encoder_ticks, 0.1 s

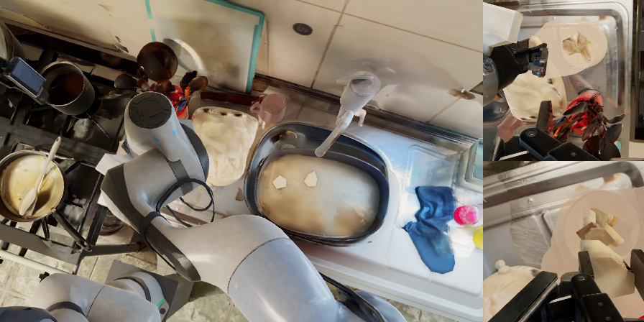R joints 23 9 32 -114 7 126 65, 322 265 401, -12 17 -98, 25 96 13, 33. L joints 0 -18 28 -95 -2 68 26, 332 435 694, -10 -23 -97, 0 97 -23, 88. Camera 186 -1 1368, 22 7 -97, 30 -95 0
2312,2151,2410,747,2127,3481,2784,33,2053,1840,2367,971,2029,2821,2348,88

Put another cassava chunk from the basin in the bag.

2323,2204,2409,797,2114,3485,2796,0,2053,1840,2367,971,2029,2821,2348,88
